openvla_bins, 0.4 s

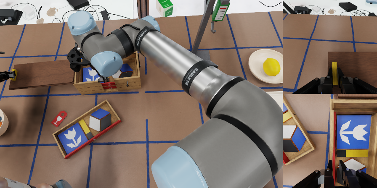R -155 -70 794, 4 42 91, -10 -90 42, 19. L -571 -89 800, -3 -26 97, 99 -11 0, 13. Camera 798, -5 -42 -91

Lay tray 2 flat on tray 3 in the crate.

127 127 115 128 127 126 82 128 128 128 128 128 128 0
